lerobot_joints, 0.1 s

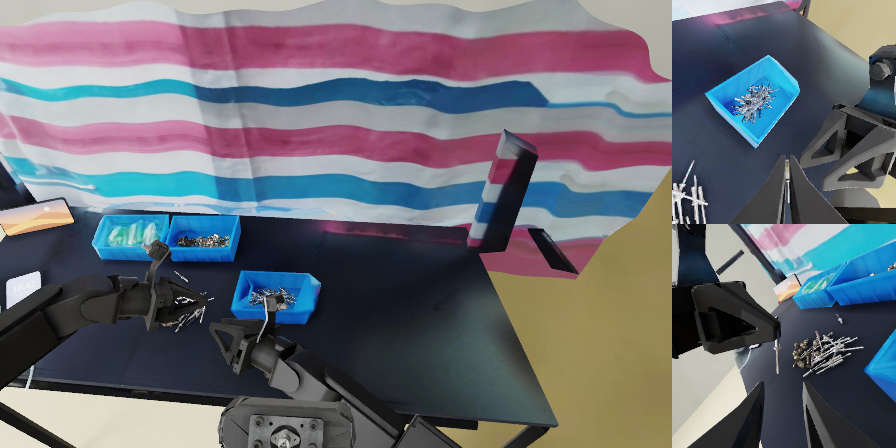R joints -18 6 56 -87 -59 0 10, 374 174 96, 47 88 -9, 64 -41 -65, 28. L joints 33 -59 -55 89 84 -35 -30, 406 213 125, 27 -84 -47, -76 -49 44, 2. Camera 4 -29 883, 62 1 -79, 5 -100 3
{"right_j1.pos": -18.1, "right_j2.pos": 5.6, "right_j3.pos": 56.1, "right_j4.pos": -87.4, "right_j5.pos": -59.0, "right_j6.pos": -0.3, "right_j7.pos": 10.4, "right_grip.pos": 28, "left_j1.pos": 33.4, "left_j2.pos": -58.9, "left_j3.pos": -55.0, "left_j4.pos": 88.7, "left_j5.pos": 84.1, "left_j6.pos": -35.4, "left_j7.pos": -29.6, "left_grip.pos": 2}

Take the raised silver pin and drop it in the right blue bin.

{"right_j1.pos": -17.6, "right_j2.pos": 4.8, "right_j3.pos": 56.4, "right_j4.pos": -87.3, "right_j5.pos": -59.0, "right_j6.pos": -0.5, "right_j7.pos": 10.0, "right_grip.pos": 28, "left_j1.pos": 33.3, "left_j2.pos": -58.6, "left_j3.pos": -54.8, "left_j4.pos": 88.8, "left_j5.pos": 84.2, "left_j6.pos": -35.5, "left_j7.pos": -29.4, "left_grip.pos": 0}
